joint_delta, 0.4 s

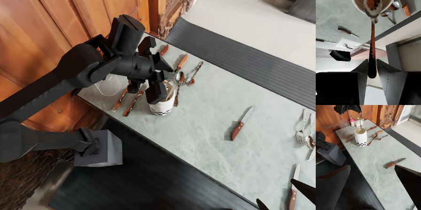R joints 1 59 84 -65 0 0, 153 -158 337, 44 63 -64, 82 -58 -1, 86. L joints 31 73 76 -41 20 -160, 320 185 295, 57 -59 -57, 75 66 8, 12. Camera 68 81 710, 32 19 -93, 51 -86 0

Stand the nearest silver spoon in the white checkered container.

L509483440541509507488
